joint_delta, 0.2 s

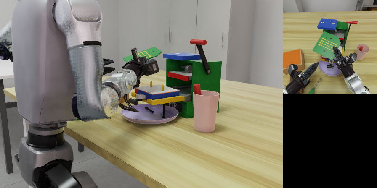R joints -3 -15 41 -17 88 -17 9, 294 8 201, 84 46 29, -34 2 94, 3. L joints 17 65 -34 -33 -101 -18 -29, 223 92 178, 75 -65 12, 39 29 -87, 23. Camera -265 -676 291, 61 76 -22, 78 -62 0

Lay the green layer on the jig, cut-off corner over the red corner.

R500500500500500500500497 L490613563507463522517501
